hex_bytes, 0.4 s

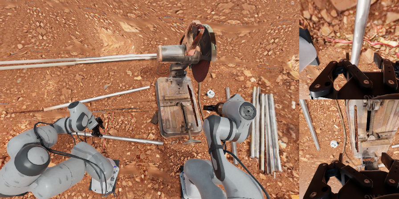R 394 858 422, 2 88 47, -100 0 4, 87. L -325 1171 370, 30 94 -18, 6 17 98, 60. Camera 1249, 2 87 48, 100 -2 0

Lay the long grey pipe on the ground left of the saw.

8008008008008008000198197CC89982582986750B
